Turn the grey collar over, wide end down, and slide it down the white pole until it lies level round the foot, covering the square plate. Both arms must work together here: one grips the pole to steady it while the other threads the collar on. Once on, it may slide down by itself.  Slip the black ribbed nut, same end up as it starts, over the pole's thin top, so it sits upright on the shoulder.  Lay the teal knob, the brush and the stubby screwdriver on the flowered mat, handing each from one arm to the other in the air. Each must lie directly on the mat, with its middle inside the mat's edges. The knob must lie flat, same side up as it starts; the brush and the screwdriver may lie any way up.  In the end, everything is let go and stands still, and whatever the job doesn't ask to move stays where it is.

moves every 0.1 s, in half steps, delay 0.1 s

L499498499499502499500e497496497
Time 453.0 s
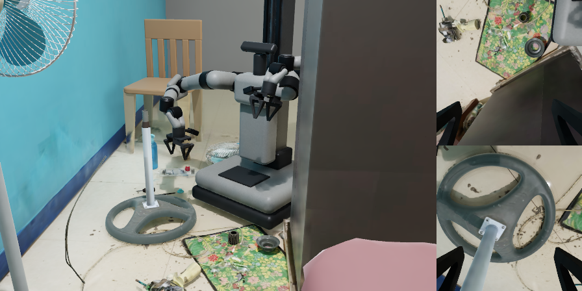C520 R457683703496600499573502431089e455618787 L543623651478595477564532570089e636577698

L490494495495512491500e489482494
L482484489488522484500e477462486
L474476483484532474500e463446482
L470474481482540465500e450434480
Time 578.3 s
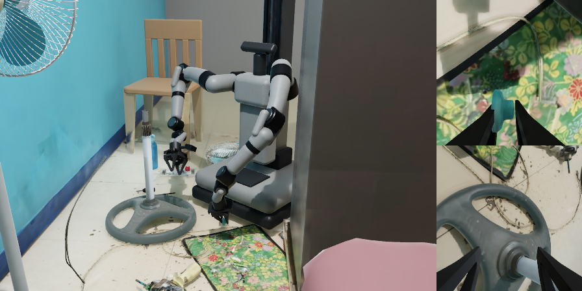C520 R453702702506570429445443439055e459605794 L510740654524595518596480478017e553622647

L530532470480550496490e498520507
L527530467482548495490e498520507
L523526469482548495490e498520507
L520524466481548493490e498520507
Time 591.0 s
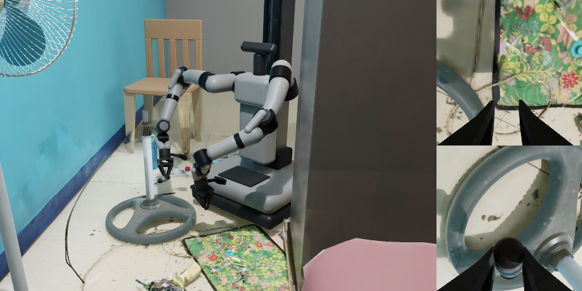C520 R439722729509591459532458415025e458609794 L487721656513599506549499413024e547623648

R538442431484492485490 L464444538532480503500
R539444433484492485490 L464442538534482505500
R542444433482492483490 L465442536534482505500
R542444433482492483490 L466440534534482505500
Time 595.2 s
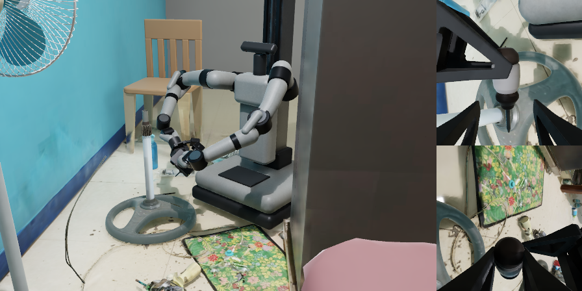C520 R468690692546563438524423440025e457612790 L462689685486563576574558466052e542624650

L496516514
L497514511
L496514514
L496514514
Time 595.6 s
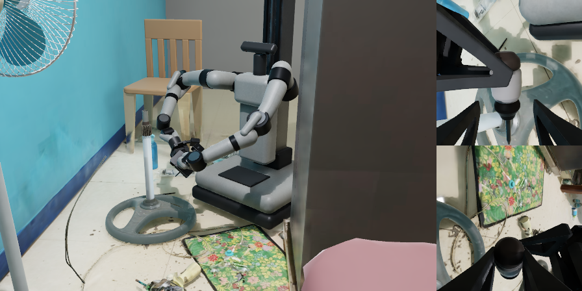C520 R468690692546563438524423440025e457612790 L462691688486563576574558466052e541626651

L498514510
L500510508
L498506504
L500504500
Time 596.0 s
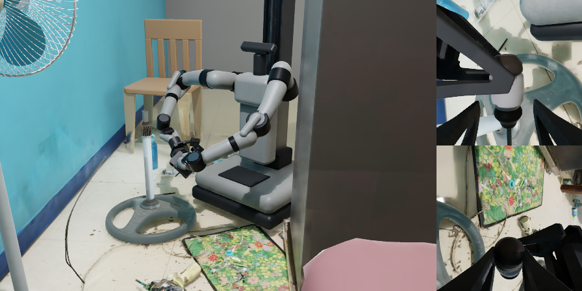C520 R468690692546563438524423440025e457612790 L461693689486563576574558466052e541627652

L500506500
L500506500
L500506500
L500506500
L500506500
L500506500
L500506500
L500506500
L500506500
L501506501
L500506500
L500506500
L501506501
L501506499
L501506499
L500506500
L500506500
L501506499
L501506499
L501506499
L500506500
L500506500
L501504499
L500504497
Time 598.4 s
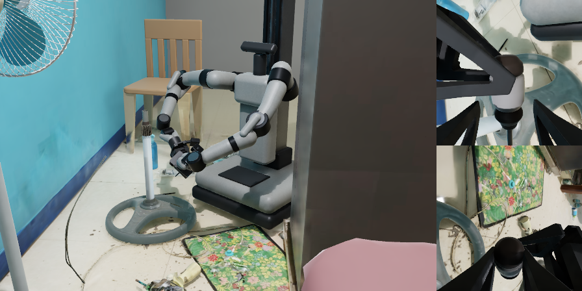C520 R468689692546563438524423440025e457612790 L461693689486563576573559466052e541627652

hold
L501506499500500500460
L504506499500500500460
L503506497500498500461
L501504499500498500475
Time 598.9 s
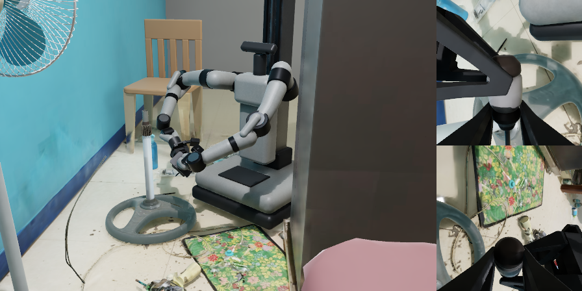C520 R468690692546563438524423440025e457612790 L461693689486563576573558465025e541627652

L499500501500500500475
L500500503500500500475
hold
hold
hold
L500502503
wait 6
R500500500500500500520
R500500500500500500520
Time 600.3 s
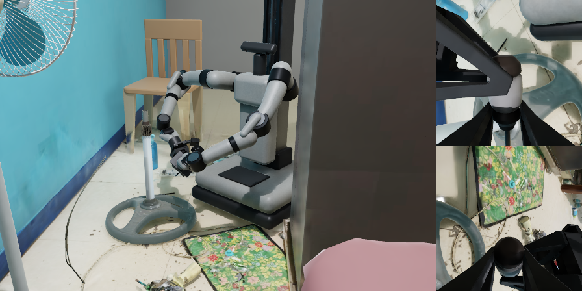C520 R468690692546563438524424440026e457612790 L461693689486563576574558466025e541627652

R500500500500500500518
hold
hold
hold
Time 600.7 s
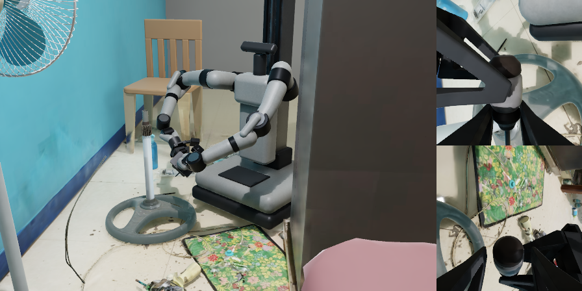C520 R468690692546563438524424440043e457611791 L461693690486563576574558465025e541627652

hold
R483478520
R467456544
R468466537
R482486513
R501496499
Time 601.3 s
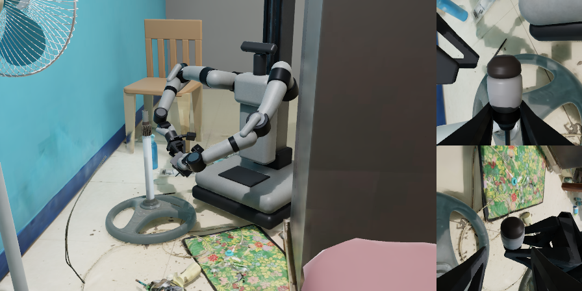C520 R463684698545564438524424439043e457604792 L461693690486563576574558465025e541627652

R504498499
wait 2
L502506496500498497490e500502500
L502522487499490493490e504504499
L504544475494480487490e512506495
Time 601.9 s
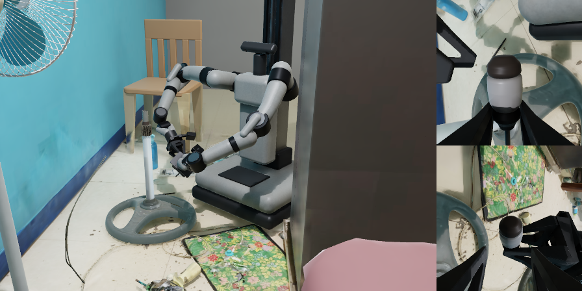C520 R463684698545564438524424439043e457604792 L461694689485564576575557466025e541627651

L510568464490472480490e519510494
L521584449489466475490e526512490
L530596441486462472490e529512490
L543606431482458471490e533512489
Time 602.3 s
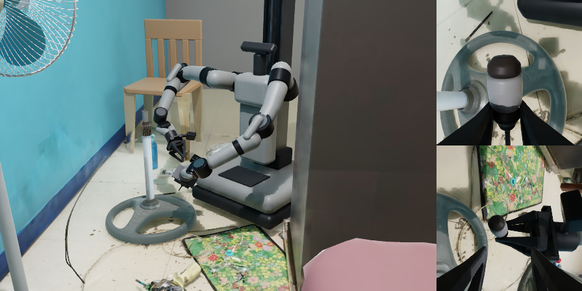C520 R463684698546564438524424440043e457604792 L464709680481573566588542478025e545629650

L558612418478454469490e537512488
L573610413475454469490e539510489
L585604412475456469490e537510491
L592594417473460470490e536510492
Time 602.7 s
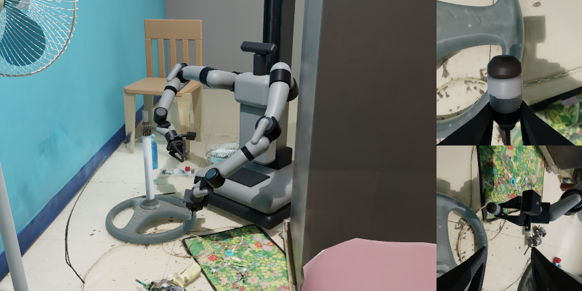C520 R463684698546564438524424440043e457604792 L476732662481587545598519503025e551631649

L596582422473466473490e533508495
L594568434476472476490e530506495
L582552445480476481490e526506496
L563534462485482486490e519504497
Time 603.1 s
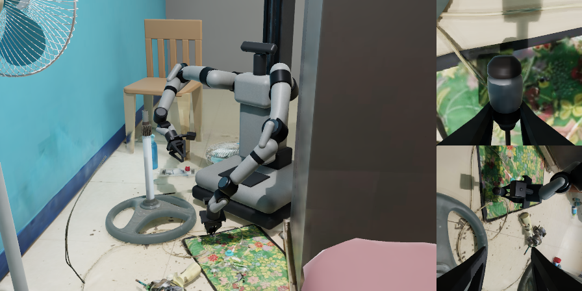C520 R463684698546564438524424440043e457604792 L495748645491597523597503524025e557632647

L538518482493490493490e511502498
L513506499e504502499
L497500505
L495500507
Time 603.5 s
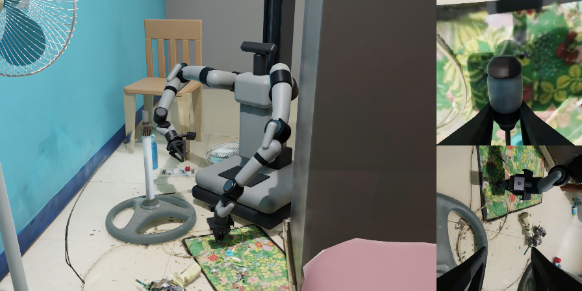C520 R463684698546564438524424440043e457604792 L503751641495598517595500530025e559633647

L497500505
L498500507
L498500507
L498500504
L497500505
L497500505
L497500505
L498500504
hold
L497498503
L496498504
L497498503
hold
L497500503
L497498503
hold
L497498503
L497498503
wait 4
R482534516510502508500e500508500
R437620565531510523500e500528503
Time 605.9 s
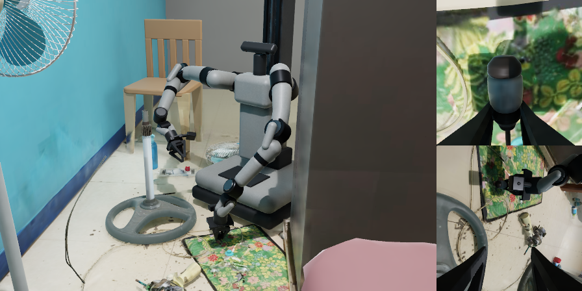C520 R463684698546564438524424440043e457605792 L502751642495598518595500530025e559633647

R388722641561520544500e503554506
R416668616547516531500e504540504
R431672659556514530500e507546505
R411690715573512542500e511558509
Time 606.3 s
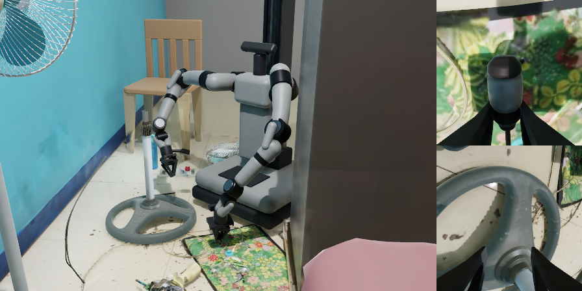C520 R447716719524588459531453418043e458612793 L502751642495598518595500530025e559633647

R427644679556512533500e510542508
R476606667549506518500e511536509
R471568615536502519500e508528506
R469542585525502515500e505518503
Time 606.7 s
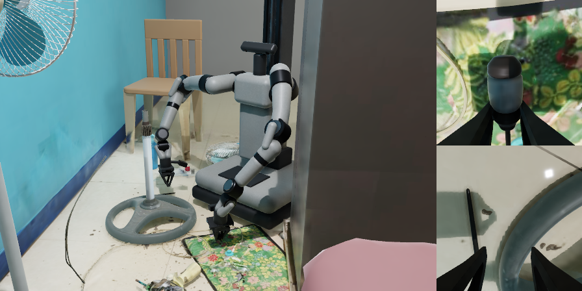C520 R435741751504600492531491405043e459619794 L502751642495598518595500530025e559633647

R500514533508500503500
R495502507
R494502505
R494502505
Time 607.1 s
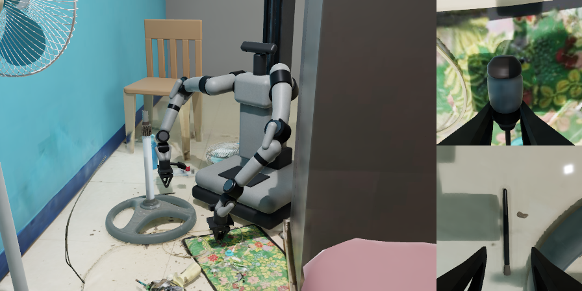C520 R433745758500600499530499405043e460622794 L502751642495598518595500530025e559633647

R493500507
R494500508
R494500508
R494500505
R494500505
R494502505
R494502505
R494500505
R494500508
R493500507
R494500505
R494500505
R494502505
R494502505
R493500507
R494500508
R494500508
R494500505
R494500505
R494502505
R494502505
R494504505503498503489 L499504499
R494508508503498503489 L500508500
R497510508501500501494 L499508499
R500512508 L499508496
R497514511 L496508496
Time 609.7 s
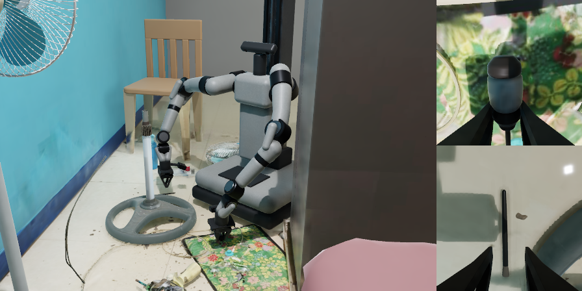C520 R434746758500600499531499405032e460622794 L504753641495598518595499531025e559633647

R495514510 L493508498
R498514510 L493508498
R498512510 L493506498
R500512508 L495506497
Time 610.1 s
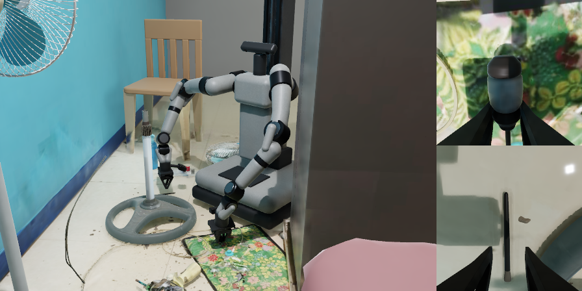C520 R434748758500600499531499405032e461624794 L504754641495598518595499532025e559635648

R497512508 L495508497
R500512508 L495508497
R500512508 L495508497
R498512507 L493506498
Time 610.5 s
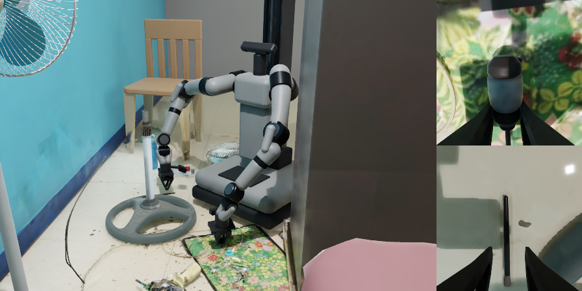C520 R434750758500600499531499405032e461626794 L504756641495598518595499532025e558636649

R497514508 L496508498
R497512508 L494508500
R500512508 L496506498
R500500500500500500500 L500500500
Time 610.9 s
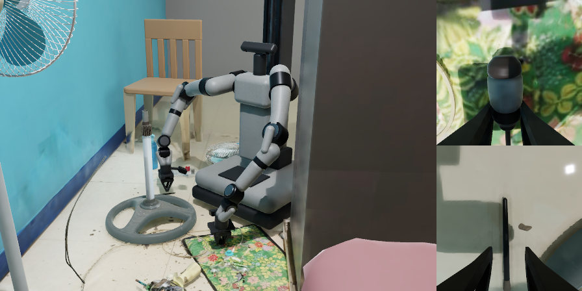C520 R434752758500600499531499405032e461628794 L503757641495598518595499531025e557637649

R500500500 L500500500
hold
R498502504
R497500505
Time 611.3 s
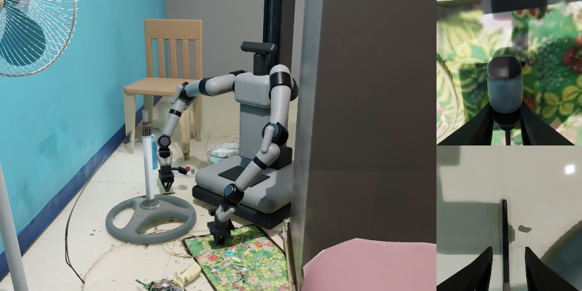C520 R435752758500600499531499405032e462629794 L503756641495598518595500531025e557637649

R495504507
R495508507
R497510505
R495512510
R495512512
R497512511
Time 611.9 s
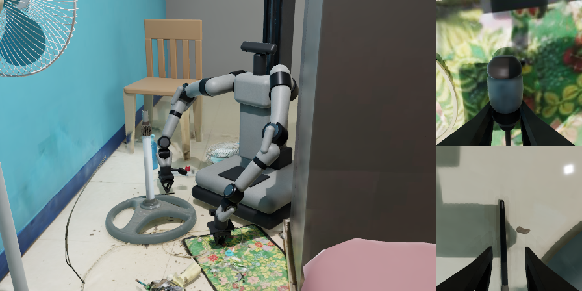C520 R434753758500600498530498405032e462630794 L503756641495598518595500531025e557637649

R497512511504498502500
R495512510
R495512510
R495512512
